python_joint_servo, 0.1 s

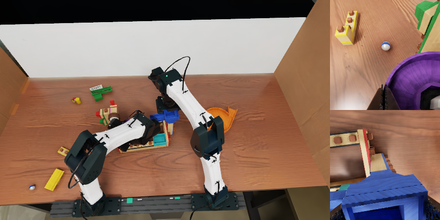R joints 30 117 121 -89 8 26, 365 -78 202, 14 -11 -98, 8 -99 12, 65. L joints -45 101 71 -83 -48 -115, 259 176 146, 32 73 -61, 88 -47 -10, 4. Camera -150 -30 964, 56 -2 -83, -4 -100 0
right.servo_j([0.519, 2.036, 2.105, -1.553, 0.144, 0.453])
right.gripper.move(0.065)
left.servo_j([-0.781, 1.771, 1.247, -1.456, -0.838, -2.000])
left.gripper.move(0.004)

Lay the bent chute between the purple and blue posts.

right.servo_j([0.518, 2.061, 2.111, -1.552, 0.136, 0.453])
right.gripper.move(0.024)
left.servo_j([-0.780, 1.792, 1.232, -1.438, -0.831, -2.022])
left.gripper.move(0.000)
